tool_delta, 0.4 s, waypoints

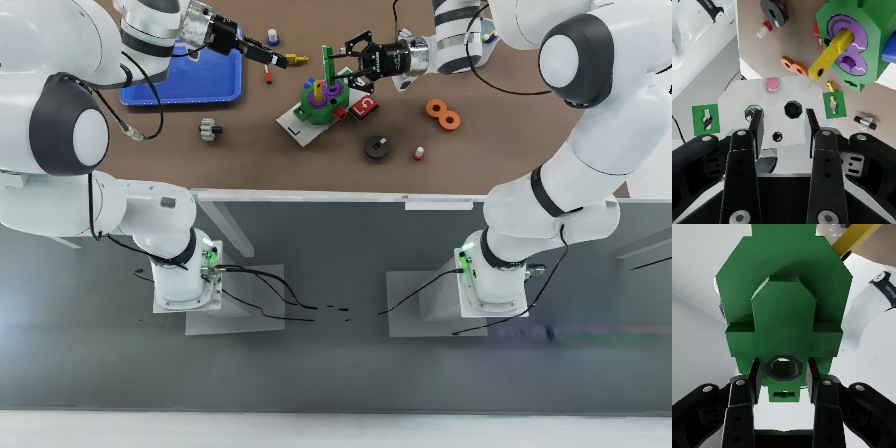R 6 789 635, -95 -15 -27, 10 68 -73, 41. L -115 795 654, 89 43 -12, -20 64 74, 36. Camera 1001, 1 95 31, 100 -1 0

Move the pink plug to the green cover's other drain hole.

R496478499514488492460 L489485520508491495499
